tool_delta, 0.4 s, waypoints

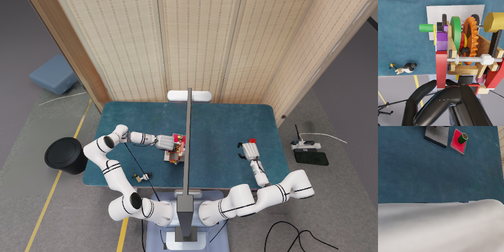R 319 1090 525, -63 71 33, -6 -46 88, 32, tips -25 94 123, -43 119 147, -35 73 84, -48 74 69, -61 80 56. L -125 1081 526, -1 97 -26, 100 0 -7, 15, tips 25 94 110, 52 112 135, 44 73 82, 57 75 69, 70 80 55. Camera 1303, 1 84 54, 100 -1 0

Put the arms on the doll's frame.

R500500500500500500506t500500500i500499500 L503501509500500500485t500500500i500500500
